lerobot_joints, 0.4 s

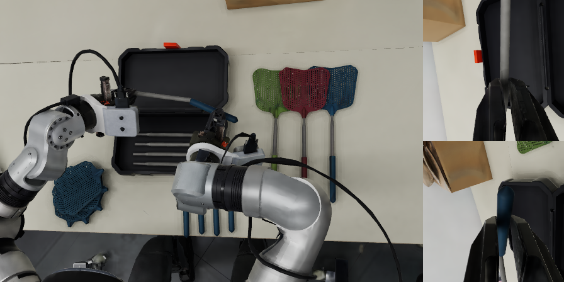R joints -107 -47 87 -20 -71 -70 69, 352 -88 169, 85 -11 -52, -49 22 -84, 12. L joints -74 56 -47 -4 1 29 -55, 396 78 176, 54 -43 -72, -76 13 -64, 7. Camera 145 -201 864, 22 17 -96, 2 -98 -17
{"right_j1.pos": -106.6, "right_j2.pos": -46.5, "right_j3.pos": 86.9, "right_j4.pos": -19.7, "right_j5.pos": -71.0, "right_j6.pos": -69.9, "right_j7.pos": 68.5, "right_grip.pos": 14, "left_j1.pos": -73.8, "left_j2.pos": 56.1, "left_j3.pos": -46.9, "left_j4.pos": -4.4, "left_j5.pos": 0.8, "left_j6.pos": 29.4, "left_j7.pos": -55.3, "left_grip.pos": 8}

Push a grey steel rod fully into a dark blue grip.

{"right_j1.pos": -106.6, "right_j2.pos": -46.5, "right_j3.pos": 86.9, "right_j4.pos": -19.7, "right_j5.pos": -71.0, "right_j6.pos": -69.9, "right_j7.pos": 68.6, "right_grip.pos": 0, "left_j1.pos": -76.7, "left_j2.pos": 51.3, "left_j3.pos": -47.6, "left_j4.pos": 13.5, "left_j5.pos": 0.6, "left_j6.pos": 7.0, "left_j7.pos": -58.1, "left_grip.pos": 0}
